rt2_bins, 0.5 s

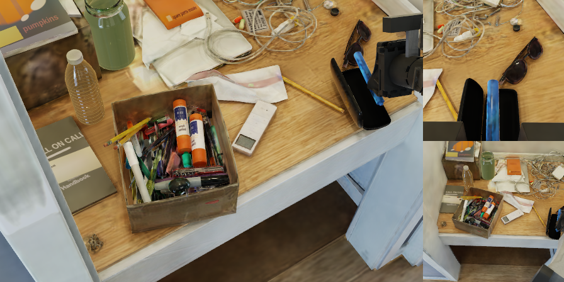R 561 -284 84, 78 -7 -62, -18 -98 -12, 12. Camera 72 322 940, 50 -25 -83, -45 -89 0

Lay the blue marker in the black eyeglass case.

0 128 128 128 128 128 128 255
